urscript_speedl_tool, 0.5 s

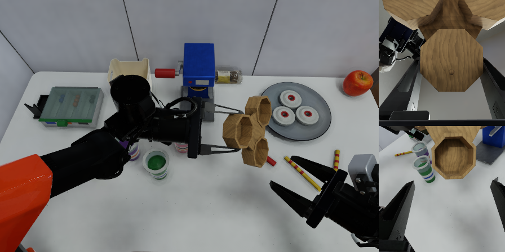R 179 424 148, -72 21 66, 69 27 67, 82. L 83 370 206, 100 2 -7, 7 -52 85, 59. Camera 656, 0 86 50, 100 0 0

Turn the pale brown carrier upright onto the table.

speedl(in_tool([0.000, 0.000, 0.000, 0.00, 0.00, 0.00]), a=5) # right
rq_move(33) # right
speedl(in_tool([-0.007, -0.013, 0.018, 0.07, -0.10, -0.02]), a=5) # left
rq_move(207) # left
